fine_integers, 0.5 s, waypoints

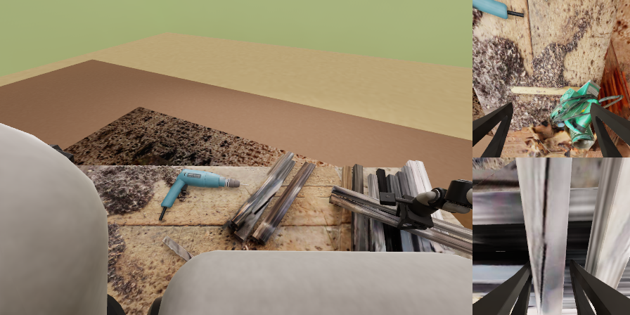R 363 -537 44, -1 1 -100, 90 -44 -1, 42. L 280 469 347, 0 1 -100, -100 1 0, 89. Base. Camera 64 58 665, 71 0 -70, 1 -100 0
36285,-53710,4379,-26537,-16616,60,4220,28019,46937,34747,-22049,22294,50,8893,0,0,0

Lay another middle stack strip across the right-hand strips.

35938,-53417,5734,-26386,-16878,133,4272,28014,46937,34737,-22040,22314,62,8958,0,0,-5
